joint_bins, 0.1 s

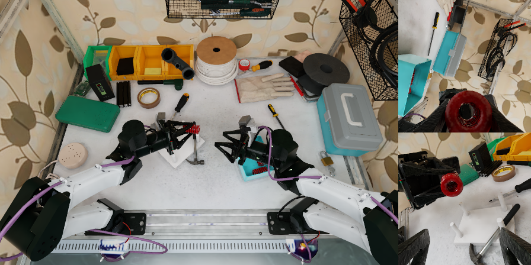R joints 34 61 17 34 -30 19, 225 -55 179, 44 89 -14, 79 -45 -41, 61. L joints -30 70 23 38 33 -102, 261 48 191, 45 -88 -14, 31 1 95, 30. Camera -114 -4 840, 49 3 -87, 0 -100 -4

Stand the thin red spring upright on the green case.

130 127 146 82 138 130 169 146 116 131 103 124 153 54
